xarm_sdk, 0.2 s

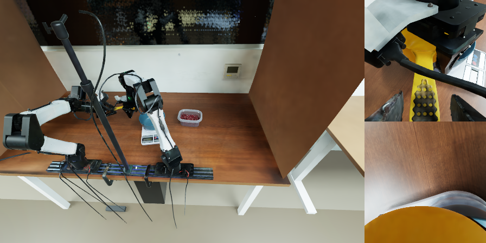R 305 32 150, -8 15 -99, 97 -23 -11, 59. L 263 120 211, 45 -75 -49, -86 -51 0, 45. Camera -454 -335 817, 72 6 -69, 6 -100 -2
right.set_servo_cartesian([305.3, 31.6, 150.1, -173.6, -7.1, 75.7])
right.set_gripper_position(524)
left.set_servo_cartesian([263.4, 119.9, 211.2, 179.7, -60.6, -58.9])
left.set_gripper_position(397)

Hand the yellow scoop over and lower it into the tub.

right.set_servo_cartesian([305.4, 31.5, 150.2, -173.6, -7.1, 75.7])
right.set_gripper_position(399)
left.set_servo_cartesian([265.0, 122.0, 207.7, 178.9, -59.7, -57.6])
left.set_gripper_position(358)
